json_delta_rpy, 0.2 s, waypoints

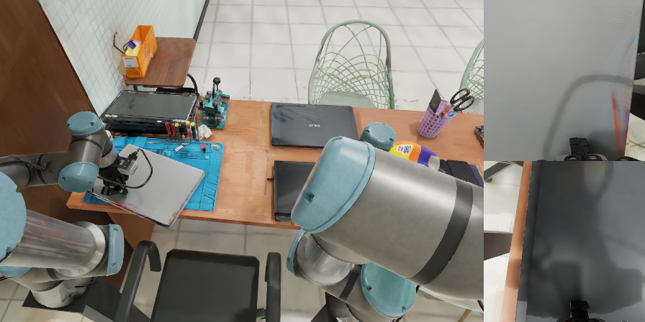R 306 -393 45, 0 0 -100, 99 17 0, 0. L 278 318 47, 0 0 -100, -98 18 0, 0. Camera -219 -116 887, 61 6 -79, 9 -100 0

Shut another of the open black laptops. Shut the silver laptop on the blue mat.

{"right": {"position": {"x": 0.0, "y": 0.0, "z": -2.0}, "rotation": {"roll": 0.0, "pitch": 0.1, "yaw": 0.1}}, "left": {"position": {"x": 0.2, "y": 0.0, "z": -3.0}}}
